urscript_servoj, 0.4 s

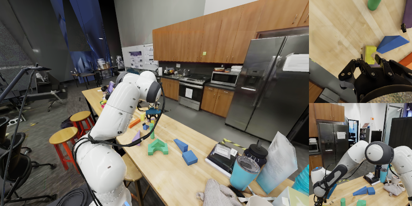R joints -10 40 27 -101 -25 136 -1, 631 162 51, -1 0 -100, -51 86 0, 51. Camera -103 -315 688, 77 47 -44, 50 -86 -5
servoj([-0.1758, 0.6984, 0.4671, -1.7709, -0.4380, 2.3769, -0.0221])
rq_move(109)

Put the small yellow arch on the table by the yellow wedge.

servoj([-0.1508, 0.7642, 0.4382, -1.7466, -0.4624, 2.4290, -0.0066])
rq_move(111)
